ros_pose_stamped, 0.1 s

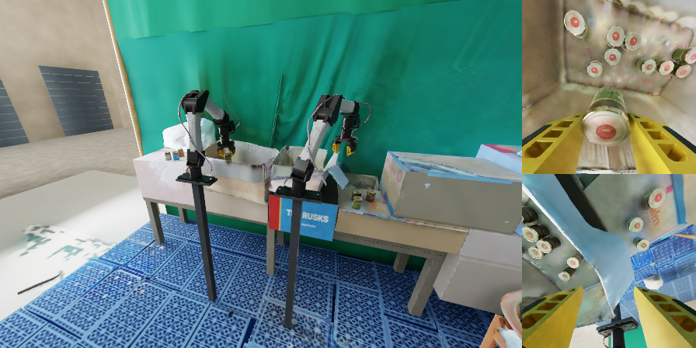R 360 -462 450, -4 2 -100, -54 -84 1, 64. L 307 246 383, 11 -1 -99, 14 -99 3, 49. Camera -818 -370 767, 88 30 -38, 32 -95 0
right_pose: {position: {x: 0.3601, y: -0.4620, z: 0.4504}, orientation: {x: -0.959, y: 0.283, z: 0.023, w: 0.004}}
right_gripper: {position: 0.0644}
left_pose: {position: {x: 0.3069, y: 0.2458, z: 0.3830}, orientation: {x: 0.996, y: 0.069, z: 0.053, w: 0.011}}
left_gripper: {position: 0.0487}

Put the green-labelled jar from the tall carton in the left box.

right_pose: {position: {x: 0.3681, y: -0.4979, z: 0.4276}, orientation: {x: -0.943, y: 0.332, z: 0.030, w: 0.021}}
right_gripper: {position: 0.0645}
left_pose: {position: {x: 0.3040, y: 0.2297, z: 0.3441}, orientation: {x: 0.998, y: 0.054, z: 0.041, w: -0.003}}
left_gripper: {position: 0.0364}
